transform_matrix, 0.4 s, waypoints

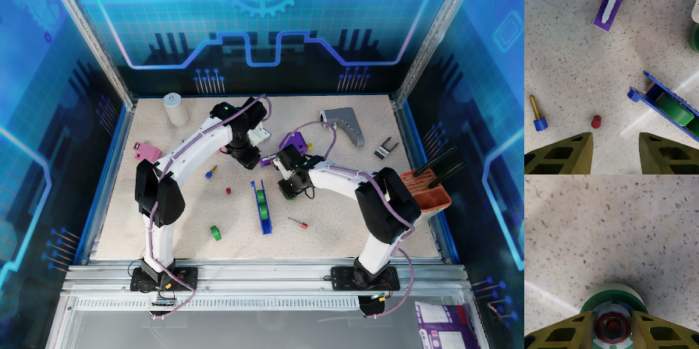R 296 -90 39, 26 16 -95, 53 -85 0, 23. L 330 52 166, 12 -10 -99, -68 -74 -1, 30. Camera -164 -8 951, 49 1 -87, 0 -100 -2
right matrix: 0.807 0.528 0.265 0.296 0.503 -0.849 0.161 -0.090 0.310 0.003 -0.951 0.039; gripper: 0.023
left matrix: 0.727 -0.676 0.118 0.330 -0.669 -0.737 -0.098 0.052 0.153 -0.008 -0.988 0.166; gripper: 0.030

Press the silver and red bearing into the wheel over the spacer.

right matrix: 0.809 0.528 0.256 0.295 0.506 -0.849 0.151 -0.092 0.297 0.008 -0.955 0.047; gripper: 0.011
left matrix: 0.728 -0.676 0.118 0.330 -0.669 -0.737 -0.096 0.052 0.152 -0.009 -0.988 0.166
